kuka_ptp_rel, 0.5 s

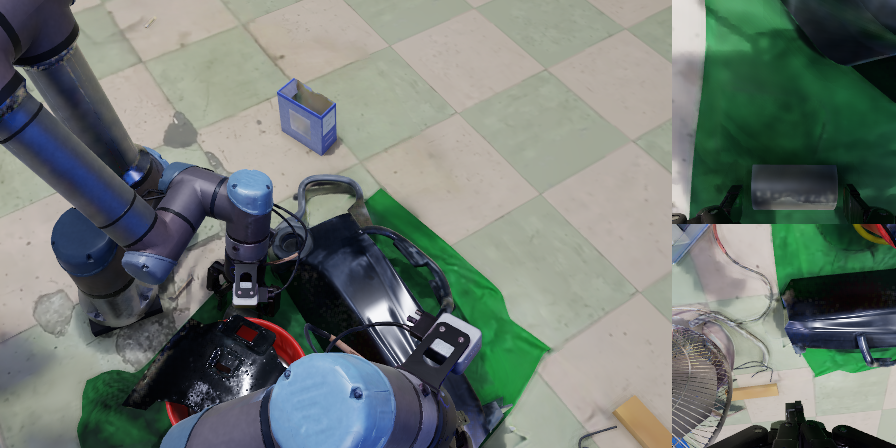R joints 76 -127 112 -104 -82 -12, 371 -240 441, 51 2 -86, -2 100 1, 0. L joints 45 -98 155 -146 -110 94, 207 179 20, -26 -23 -94, 67 -74 0, 80. Camera 175 -364 1121, 22 51 -83, 92 -39 0

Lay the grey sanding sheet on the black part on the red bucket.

L: GRIP(40.3)
